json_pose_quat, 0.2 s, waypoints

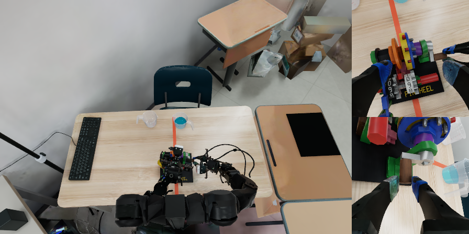R 296 -105 76, 42 77 -47, 77 -3 64, 17. L 284 -21 175, 66 -17 -74, -25 -97 0, 71. Camera -87 -10 1242, 50 0 -87, -3 -100 -2
{"right": {"position": [0.296, -0.105, 0.076], "rotation": [0.064, -0.504, -0.695, -0.509], "gripper": 0.017}, "left": {"position": [0.284, -0.021, 0.175], "rotation": [0.047, 0.924, -0.116, 0.360], "gripper": 0.071}}

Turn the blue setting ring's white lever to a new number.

{"right": {"position": [0.296, -0.103, 0.103], "rotation": [0.060, -0.504, -0.691, -0.515], "gripper": 0.003}, "left": {"position": [0.285, -0.021, 0.175], "rotation": [0.046, 0.926, -0.117, 0.357], "gripper": 0.072}}
